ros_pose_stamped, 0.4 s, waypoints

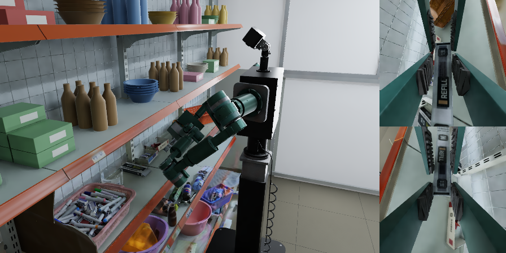R 431 -44 129, 46 64 -62, 77 6 63, 27. L 423 -2 134, 54 -64 -55, -74 -5 -67, 26. Camera -225 1396 779, 35 -87 -34, -93 -37 0
right_pose: {position: {x: 0.4307, y: -0.0437, z: 0.1293}, orientation: {x: -0.528, y: -0.728, z: -0.437, w: 0.003}}
right_gripper: {position: 0.0266}
left_pose: {position: {x: 0.4231, y: -0.0020, z: 0.1344}, orientation: {x: -0.549, y: 0.688, z: -0.473, w: 0.013}}
left_gripper: {position: 0.0263}

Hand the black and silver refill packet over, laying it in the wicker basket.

right_gripper: {position: 0.0000}
left_pose: {position: {x: 0.4230, y: -0.0020, z: 0.1345}, orientation: {x: -0.549, y: 0.688, z: -0.473, w: 0.013}}
left_gripper: {position: 0.0464}
